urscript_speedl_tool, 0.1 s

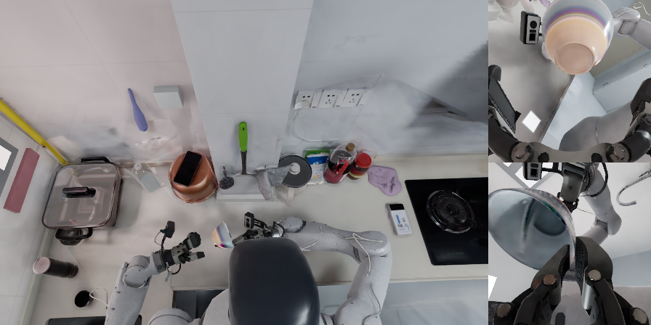R -51 1084 209, -96 -18 -22, -2 81 -59, 5. L -165 1046 198, 92 3 38, 27 -77 -59, 120. Camera 1307, -1 89 46, 100 1 0

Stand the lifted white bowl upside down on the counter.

speedl(in_tool([0.001, 0.000, 0.016, 0.04, -0.06, 0.04]), a=5) # right
rq_move(255) # right
speedl(in_tool([0.006, 0.008, 0.020, -0.05, 0.03, 0.02]), a=5) # left
rq_move(0) # left
